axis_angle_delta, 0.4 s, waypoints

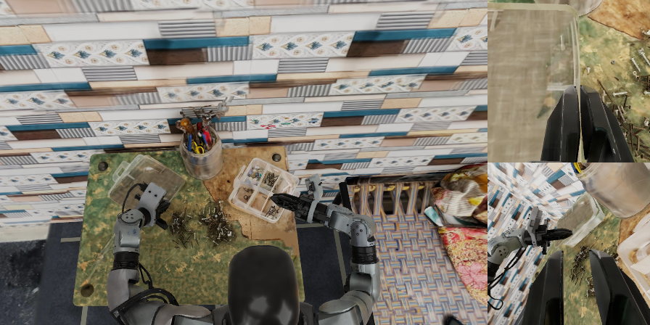R 314 -51 187, 42 89 -15, 51 -37 -78, 18. L 352 250 68, 59 -44 -68, -58 -81 2, 2. Camera -38 52 1095, 45 -2 -89, -3 -100 1

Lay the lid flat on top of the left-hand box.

right position: 0.0 0.0 0.0; gripper: 1.8
left position: 2.2 1.0 0.1; rotation: 0.19 -0.13 0.97 4.4; gripper: 0.0
